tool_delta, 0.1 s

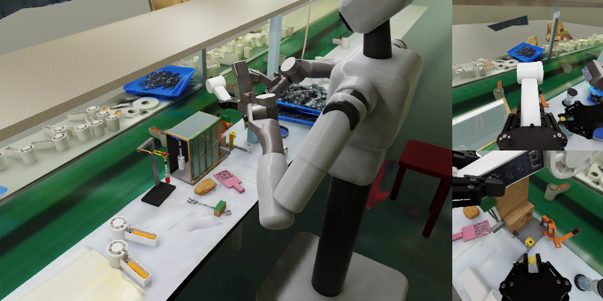R 73 687 1261, -69 71 -13, -20 -2 98, 15. L -4 579 1188, -44 29 85, 88 -3 47, 35. Camera 825, 0 56 83, 100 1 0

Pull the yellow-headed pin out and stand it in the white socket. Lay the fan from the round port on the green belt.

R479459511495500507485 L493435475510496495465
